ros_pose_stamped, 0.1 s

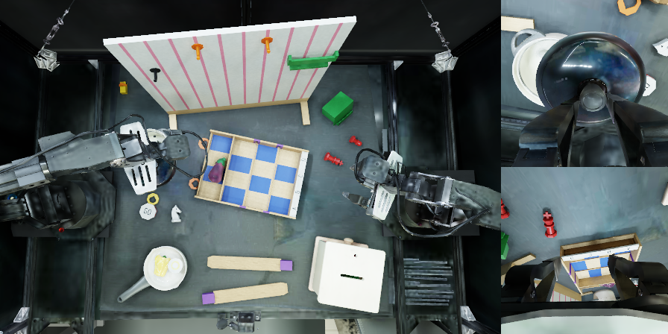R 55 -265 134, 15 55 -82, -92 37 8, 59. L 98 237 136, 0 3 -100, -97 -26 0, 24. Camera 15 -2 855, 11 -1 -99, 0 -100 1
right_pose: {position: {x: 0.0546, y: -0.2646, z: 0.1338}, orientation: {x: -0.525, y: 0.798, z: 0.198, w: 0.223}}
right_gripper: {position: 0.0586}
left_pose: {position: {x: 0.0976, y: 0.2374, z: 0.1365}, orientation: {x: -0.794, y: 0.608, z: 0.010, w: 0.010}}
left_gripper: {position: 0.0241}

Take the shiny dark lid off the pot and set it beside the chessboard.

right_pose: {position: {x: 0.0546, y: -0.2647, z: 0.1335}, orientation: {x: -0.525, y: 0.798, z: 0.198, w: 0.223}}
left_pose: {position: {x: 0.0692, y: 0.2121, z: 0.1510}, orientation: {x: -0.786, y: 0.618, z: 0.000, w: 0.005}}
left_gripper: {position: 0.0000}
